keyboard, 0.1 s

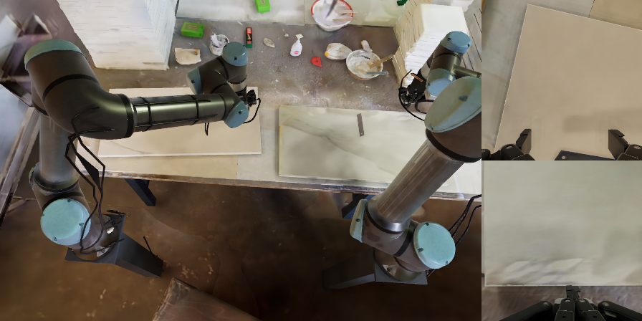R 639 996 716, 0 100 0, -100 0 7, 0. L -12 1016 687, 0 100 0, -97 0 -25, 87. Camera 1064, 1 90 43, 100 -1 0

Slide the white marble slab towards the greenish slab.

L> a33 w17 q2 x1
